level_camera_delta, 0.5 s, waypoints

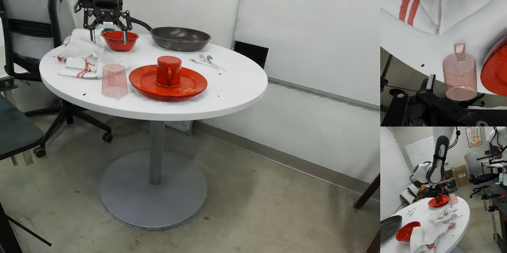R -234 241 847, 16 87 -47, 95 0 33, 88. Camera 361, 5 53 85, 99 -10 0

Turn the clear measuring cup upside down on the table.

R496496497500499499499
